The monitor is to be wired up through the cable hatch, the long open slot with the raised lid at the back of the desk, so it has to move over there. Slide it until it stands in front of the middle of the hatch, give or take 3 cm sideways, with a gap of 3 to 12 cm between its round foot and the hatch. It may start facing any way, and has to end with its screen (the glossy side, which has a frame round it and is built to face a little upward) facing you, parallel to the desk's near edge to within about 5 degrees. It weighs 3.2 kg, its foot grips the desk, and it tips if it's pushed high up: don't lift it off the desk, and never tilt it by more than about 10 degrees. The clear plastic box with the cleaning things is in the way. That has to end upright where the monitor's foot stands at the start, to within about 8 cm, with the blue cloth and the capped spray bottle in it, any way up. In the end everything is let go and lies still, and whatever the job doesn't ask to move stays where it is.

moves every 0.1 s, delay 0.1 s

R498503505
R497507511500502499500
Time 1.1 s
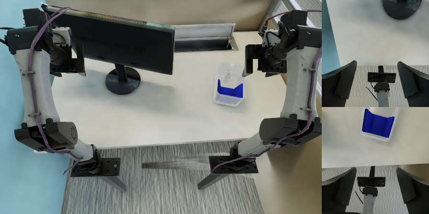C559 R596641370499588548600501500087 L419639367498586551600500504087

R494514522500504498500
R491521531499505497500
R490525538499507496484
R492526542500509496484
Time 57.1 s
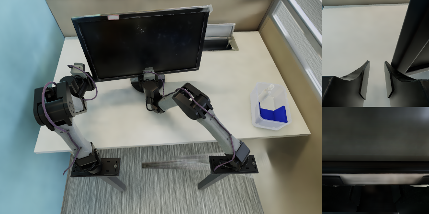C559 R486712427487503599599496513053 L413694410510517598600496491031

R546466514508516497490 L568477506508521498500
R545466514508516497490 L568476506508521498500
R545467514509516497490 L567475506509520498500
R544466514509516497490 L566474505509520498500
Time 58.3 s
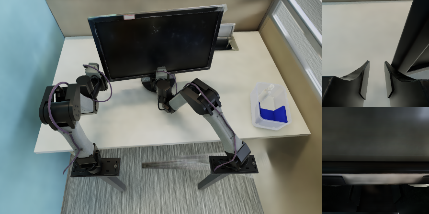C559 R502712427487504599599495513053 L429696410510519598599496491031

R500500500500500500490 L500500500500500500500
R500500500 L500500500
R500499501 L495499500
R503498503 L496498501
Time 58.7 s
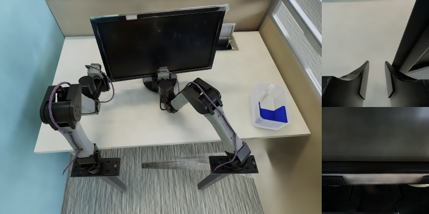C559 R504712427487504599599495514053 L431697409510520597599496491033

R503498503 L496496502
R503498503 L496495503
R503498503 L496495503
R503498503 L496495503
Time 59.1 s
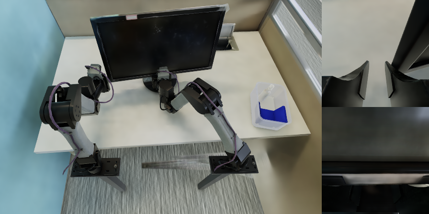C559 R504712427487504599599495514053 L431697409511521597599495490033

R503498503501502500518 L490493502
R503498503501502500518 L484492501503499501500
R503498504501502501516 L482487500505496502500
R506500507501502503500 L482481499507494503500
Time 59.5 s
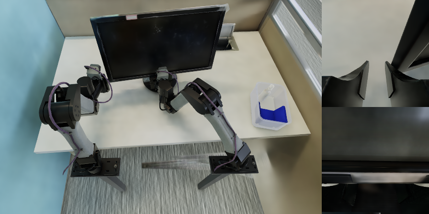C559 R502711427485504599599495515069 L431698408514521597599494487034

R506501508502501504500 L482475500510491504500
R506501509502501505500 L482467502512490505500
R506501509502501505500 L480462505514488506500
R506501509502501505500 L478459507516487506500
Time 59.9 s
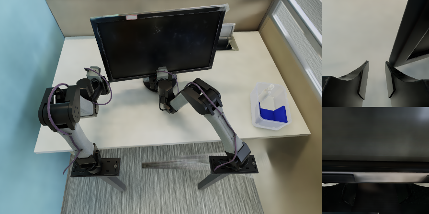C559 R502711427485504599599495515070 L431698405515522596599493486034

R506501509502501505500 L478463508515487506500
R506501509502501505500 L478466509514488506500
R506502509502501504500 L478467509513488505500
R506502509502501504500 L481467510513489505500
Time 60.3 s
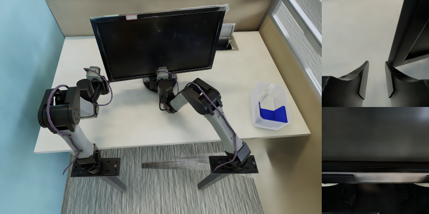C559 R502711427485503599599496515070 L431697405514520597599494487034

R506502508502501503500 L484468510512489505500
R506502508502501502500 L485469510512489505500
R506502508502501502500 L487469510512490505500
R506502508502501502500 L490469510512491504500
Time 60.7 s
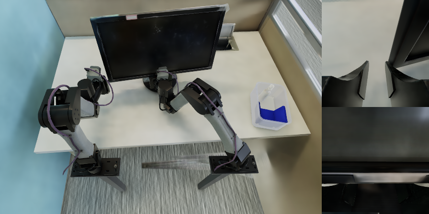C559 R502711427485503599599497515070 L431696405511520597599496490034

R506502508502501503500 L490469510512492504500
R507502508502501503460 L490469510512492504500
R507502508502501503460 L490468510512493503500
R503502507502500503460 L490468509512494503500
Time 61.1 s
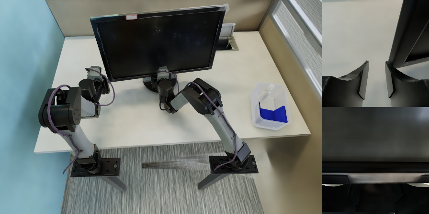C559 R503711427487503599599495513054 L431696405508520598600497492034

R500501506502499504460 L491469509512494503500
R500501506502499504460 L491469509512494503500
R500501506502499504460 L491470509512495503500
R500501506502499504490 L491473508510496502500
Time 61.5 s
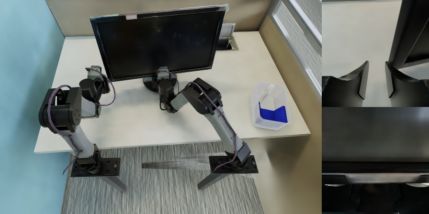C559 R504711427487503599599495513053 L431696406507519598600498494034

R500501506502499504490 L492480506508496502500
R500501506502499504490 L493489505504497501500
R500501506502499504490 L494496503
R500501506502499504490 L494500503
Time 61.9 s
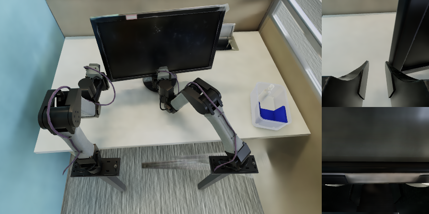C559 R504711427487503599599495513053 L430689407505509599600499495034

R500501506502499504490 L495503501
R500501506502499504490 L496504500
R500501506502499504490 L498505499
R500501506502499504490 L499505500
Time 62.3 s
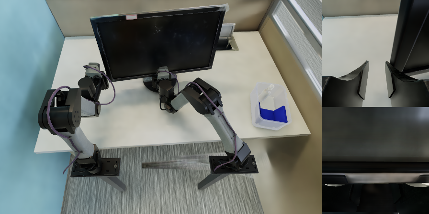C559 R504711427487503599599495513053 L430688408504508600600500496034

R500501506502499504490 L500505500
R500501506502499504490 L500505499
R500501506502499504490 L500505499
R500501506502499504490 L500506499
R500501506502499504490 L500505499
R500501506502499504490 L500504499
R500501506502499504490 L500503499
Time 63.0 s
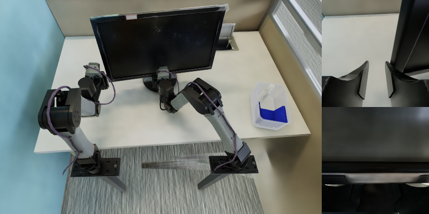C559 R504711427487503599599495513053 L430688408504509600600500496034

R500501506502499504490 L500502500
R500501506502499504490
R500501506502499504490
R500501506502499504490
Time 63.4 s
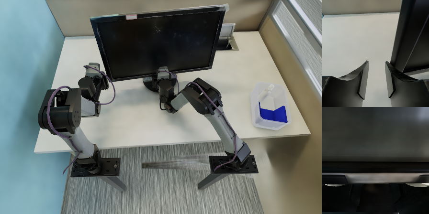C559 R504711427487503599599495513053 L430688408504510599600500496034

R500501506502499504490
R509496508503502503490 L510499502501504499500
R519490511505505501490 L519497504501509498500
R524486513506507500490 L526495505502511498500
R530482515507508500490 L530495504502513497500
R534479517508510499490 L533497502501514497500
R537477518508511498490 L538496502501516496500
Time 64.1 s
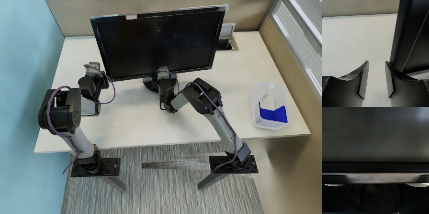C559 R504711427487503599599495514053 L430688409505509599600500495034

R540475519509512498490 L541495502502517496500
R542473519509513497490 L544495501502518496500
R545472520509514497490 L547494501502519495500
R548471520509515497490 L550494501502519495500
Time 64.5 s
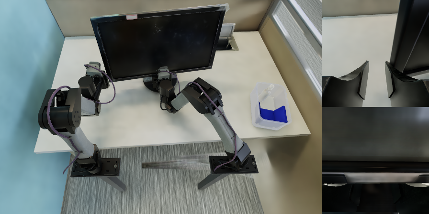C559 R504711427485503599599495515053 L431687409506509599600500494034

R550471520509515497490 L553494501502519495500
R553471519509515497490 L555494501502519495500
R556471519509516497490 L558493501502520495500
R560471519509517497490 L561493501503520495500
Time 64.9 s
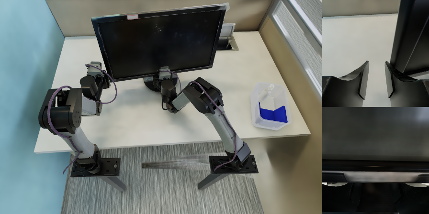C559 R505711428483502598598495517053 L432687409504509600600500496033

R563471518508518497490 L564492501503521495500
R566471517508519496490 L567492501503522495500
R569471517508520496490 L569491501503522494500
R564471516508521496490 L564492501503522494500
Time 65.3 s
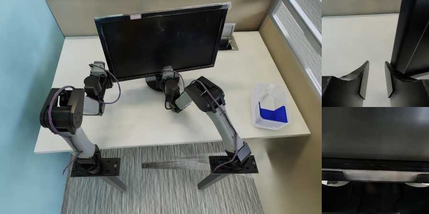C559 R508711429479501598598495521052 L435688409503509600600501497033

R563471514508521496490 L563491501503522494500
R565471514508522496490 L563491500504522494500
R568471514508522496490 L567490500504522494500
R565471513508523496490 L564490500504522494500
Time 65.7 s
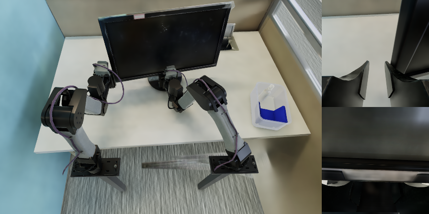C559 R512711430478501598597495522053 L439687410503509600600501497033

R566471513508523496490 L564490500504522494500
R567471513508523496490 L565491500503522494500
R565471512508523496490 L563490500504522494500
R567471512508524496490 L564490500504522494500
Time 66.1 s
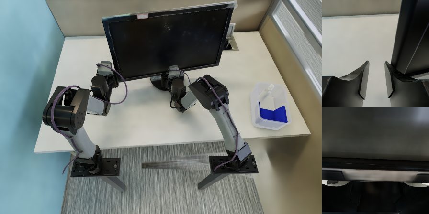C559 R515711430478501597597495522052 L442687410503509600600501497033

R568471512508524496490 L565490500504522494500
R570470512508524496490 L567490499504522494500
R567470511508524496490 L564490499503522494500
R567470511509524496490 L564490499504522494500
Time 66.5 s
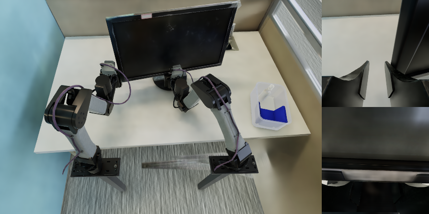C559 R519711431478501597597496522052 L446687410504509600600501496033

R567470511509524496490 L564490499503521494500
R570470510509524496490 L566490499504521493500
R568470510509524496490 L564490499504522493500
R568470510509524496490 L564490499504522493500
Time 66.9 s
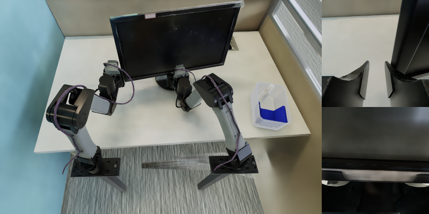C559 R523711431477501597597496523052 L450687411503508600600501497033

R568470510509524495490 L564489498504521493500
R565470510509524495490 L562489498504521493500
R567470510509524495490 L564489498504521493500
R569470510509525495490 L564489498504521493500
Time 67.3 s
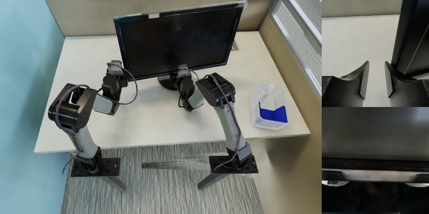C559 R526711431477501597597496523052 L453687411504508600600500496033

R566470509509524495490 L562489498504521493500
R568469509510525495490 L564489498503522493500
R569469509510525495490 L565489498503522494500
R566469509510525495490 L562489497503521494500
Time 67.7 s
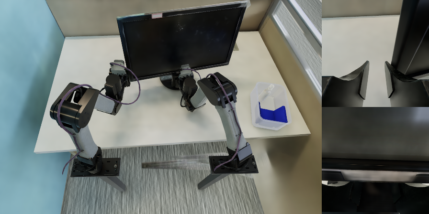C559 R529711431477501597597496523052 L457687412504508600600500496033

R569469509510525495490 L565490497504521493500
R565469509510524495490 L561491496503521493500
R567469508510524495490 L563491496504522493500
R570469508510525495490 L566490497503522493500
